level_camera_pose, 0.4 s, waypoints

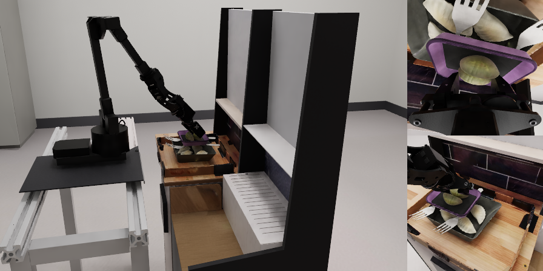R -20 382 1132, 64 75 16, -39 13 91, 45. Camera 451, 0 33 94, 100 0 0
R495595533564575516461513591045

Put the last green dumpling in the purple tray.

R495595533564575516462513592056
